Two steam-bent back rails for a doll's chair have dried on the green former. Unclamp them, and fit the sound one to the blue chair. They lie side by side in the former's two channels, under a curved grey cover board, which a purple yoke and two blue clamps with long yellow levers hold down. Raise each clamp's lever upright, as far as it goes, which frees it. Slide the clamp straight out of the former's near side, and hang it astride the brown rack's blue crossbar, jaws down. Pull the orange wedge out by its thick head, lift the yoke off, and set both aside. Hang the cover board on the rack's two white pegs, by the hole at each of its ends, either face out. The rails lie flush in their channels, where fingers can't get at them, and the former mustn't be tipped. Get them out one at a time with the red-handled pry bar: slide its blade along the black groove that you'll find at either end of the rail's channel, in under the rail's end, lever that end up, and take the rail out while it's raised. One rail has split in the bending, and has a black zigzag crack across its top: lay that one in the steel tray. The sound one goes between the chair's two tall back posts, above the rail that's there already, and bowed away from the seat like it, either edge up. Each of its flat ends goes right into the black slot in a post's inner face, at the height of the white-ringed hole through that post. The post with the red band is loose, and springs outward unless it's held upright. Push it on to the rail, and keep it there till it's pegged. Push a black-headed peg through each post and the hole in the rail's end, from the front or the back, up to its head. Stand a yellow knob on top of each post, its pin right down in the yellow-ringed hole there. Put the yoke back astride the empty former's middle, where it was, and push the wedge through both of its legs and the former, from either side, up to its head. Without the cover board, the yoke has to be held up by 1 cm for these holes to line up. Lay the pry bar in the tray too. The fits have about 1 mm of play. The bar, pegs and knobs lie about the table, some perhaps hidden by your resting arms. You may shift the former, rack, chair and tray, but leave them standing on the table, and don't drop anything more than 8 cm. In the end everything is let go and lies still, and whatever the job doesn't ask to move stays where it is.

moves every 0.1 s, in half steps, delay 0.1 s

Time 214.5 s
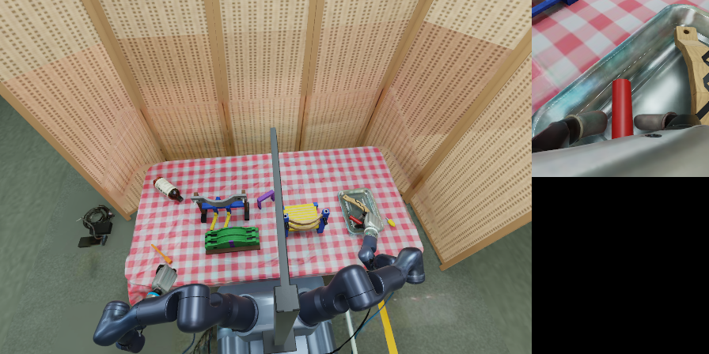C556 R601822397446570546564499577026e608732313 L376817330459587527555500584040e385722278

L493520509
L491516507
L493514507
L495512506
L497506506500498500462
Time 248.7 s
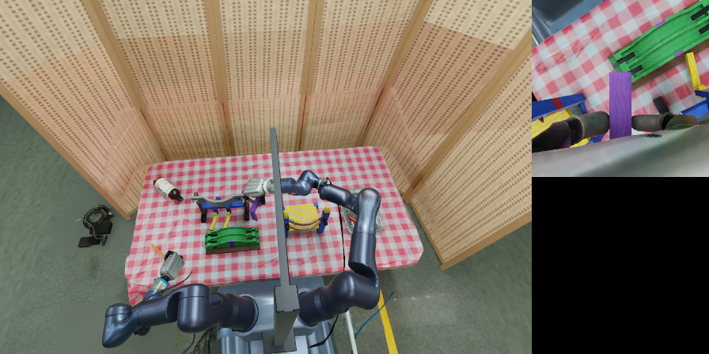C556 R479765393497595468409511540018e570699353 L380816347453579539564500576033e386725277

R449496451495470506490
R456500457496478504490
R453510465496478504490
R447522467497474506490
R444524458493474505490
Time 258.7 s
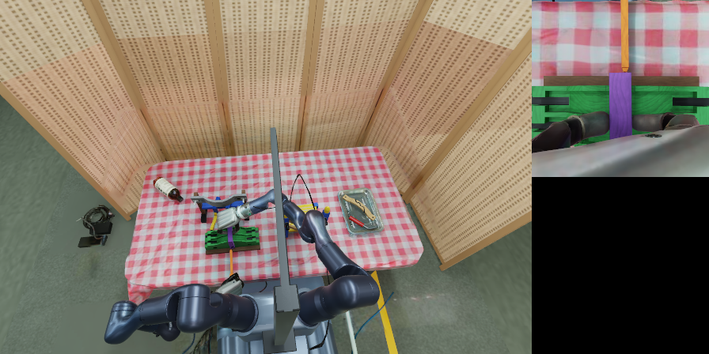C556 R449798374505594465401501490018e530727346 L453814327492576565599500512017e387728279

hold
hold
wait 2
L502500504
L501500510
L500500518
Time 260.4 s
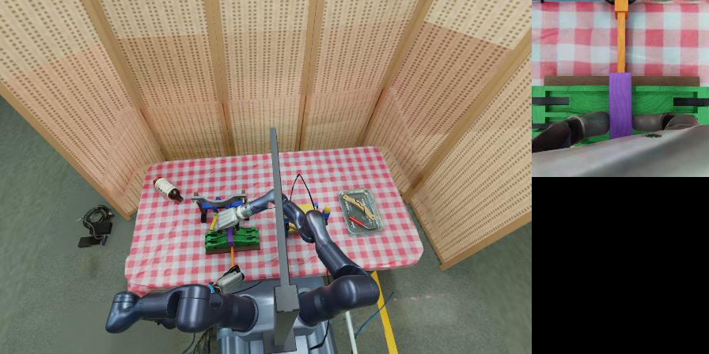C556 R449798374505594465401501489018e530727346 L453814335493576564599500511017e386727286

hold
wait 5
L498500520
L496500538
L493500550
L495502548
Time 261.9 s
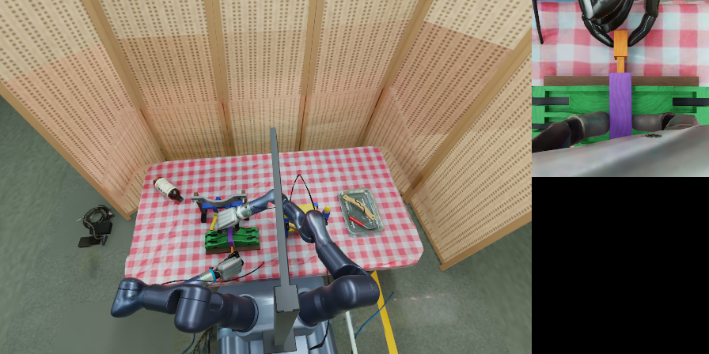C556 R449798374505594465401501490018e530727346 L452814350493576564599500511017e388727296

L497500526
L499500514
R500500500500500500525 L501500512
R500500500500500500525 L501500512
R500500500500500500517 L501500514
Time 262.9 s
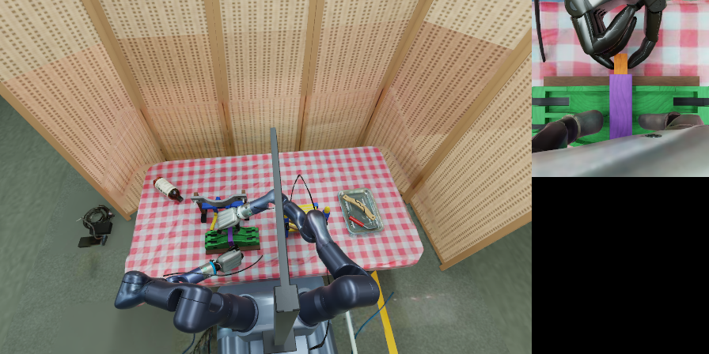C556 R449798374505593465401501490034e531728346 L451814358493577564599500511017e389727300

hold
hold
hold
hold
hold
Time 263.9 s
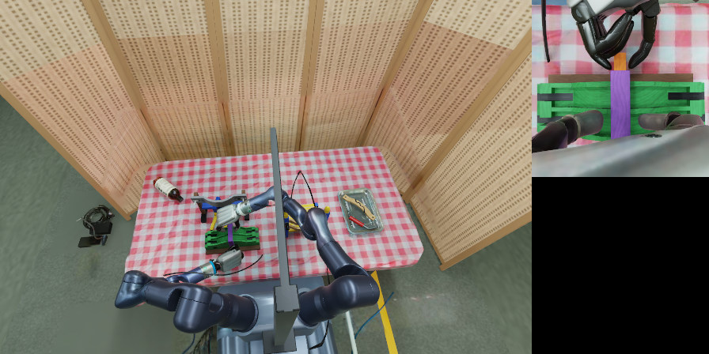C556 R449792375504593464401500490034e533725348 L451814358493576564599500511027e389727301

R536458502
R544470500502498500507
R550464485500496500507
R552464487500498498505
R556470485 L501488488
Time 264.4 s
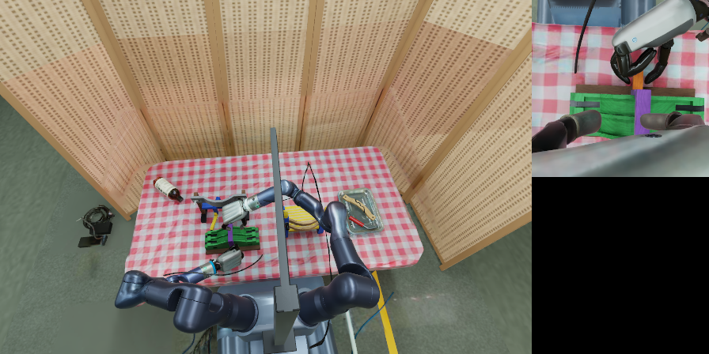C556 R459780372505593463401500486038e550722352 L451814358493576564599500511028e389726300

R560472480502504500500 L502474476
R558478482 L499472474
R547482493504504498500 L497468466498498502514
R535484493 L498466460498498502514
R526484497502504500500 L498470460498498500508
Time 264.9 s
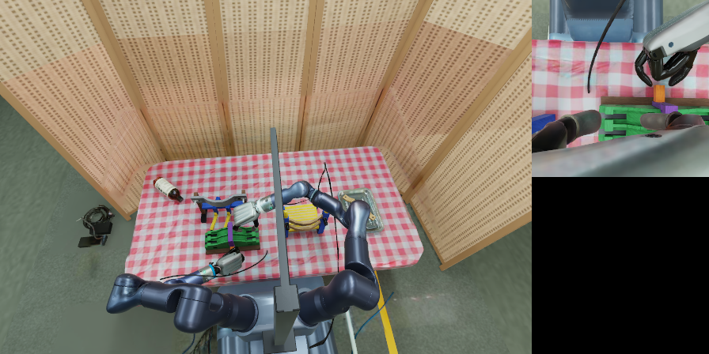C556 R471773367505593464401500488038e566719352 L452807352493576564599500510036e386721297

R522488496 L497478466
R514496499 L498490480
R506500501 L496492483
L496490481
L498488480
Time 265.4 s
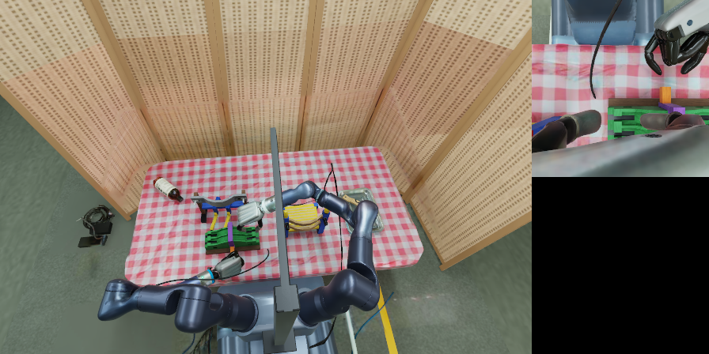C556 R475771366504593464401500490038e571718351 L452802346493576564599500511038e384717292

L500492482
L497494486
L497494486
L497494486
L499494486
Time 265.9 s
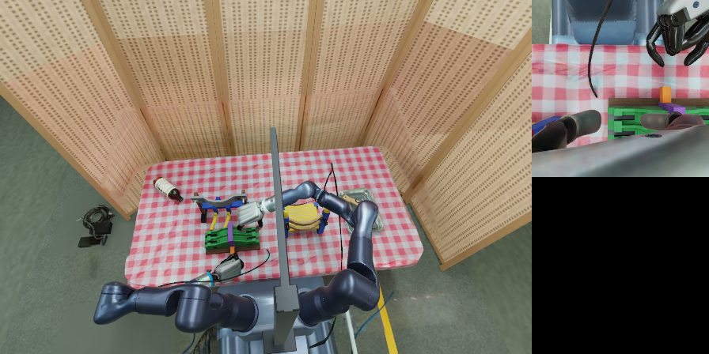C556 R475771366504593464401500490038e571718351 L453799343493576564599500511038e383714289

L499496490
L499498494
L496502496
L496502496
L496502496
L496502496
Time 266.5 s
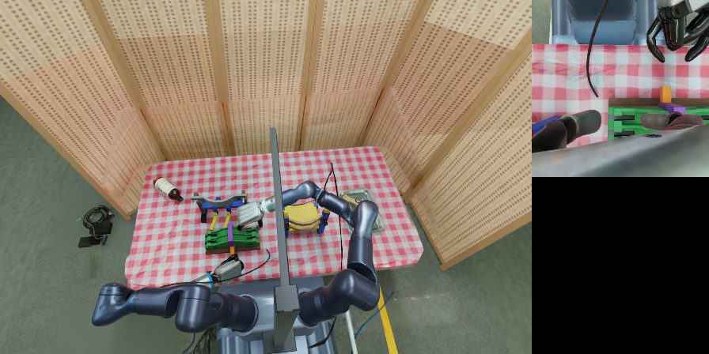C556 R475771366504593464401500490038e571718351 L453798342493577564599500511038e382714288

hold
hold
hold
hold
hold
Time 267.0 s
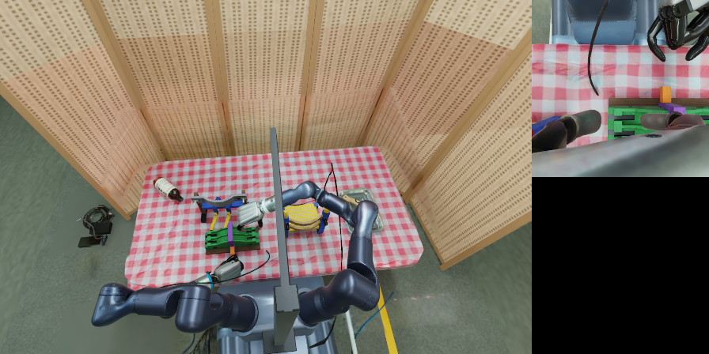C556 R475771366504593464401500490038e571718351 L453799341493577564599500511038e382713288

hold
hold
hold
hold
hold
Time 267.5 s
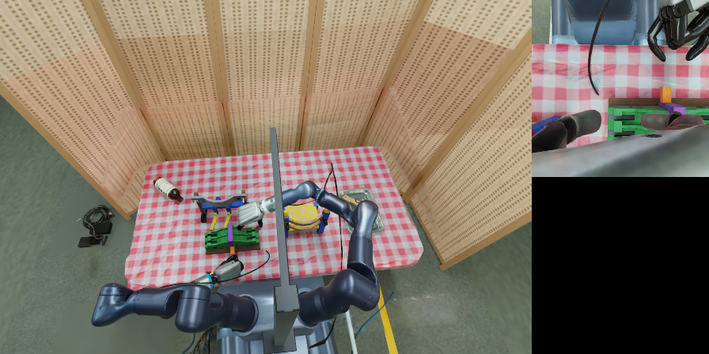C556 R475771366504593464401500490038e571718351 L452799341493577564599500511038e382713288

hold
hold
hold
hold
hold
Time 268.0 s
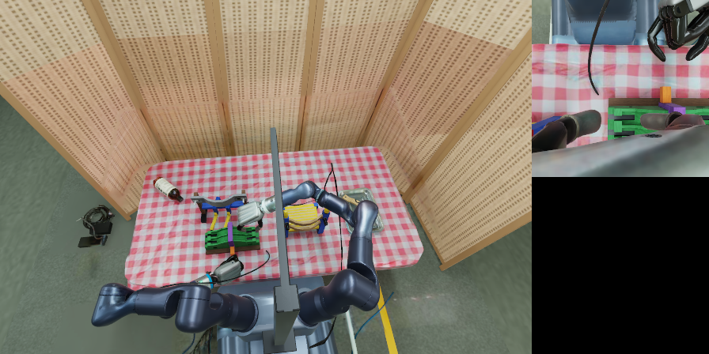C556 R475771366504593464401500490038e571718351 L452799341493577564599500511038e382713288

done
